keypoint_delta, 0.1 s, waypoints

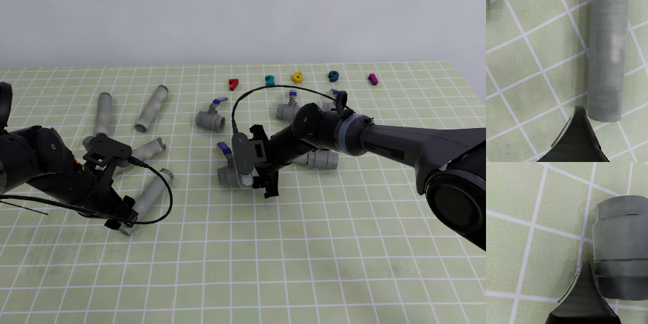R -11 527 390, -57 79 22, -19 -39 90, 49. L -234 485 271, 9 98 19, 90 0 -44, 54. Camera 551, -2 78 62, 100 2 0

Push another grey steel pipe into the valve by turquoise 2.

R497500500499498500499503493 L500499501496502500504501497
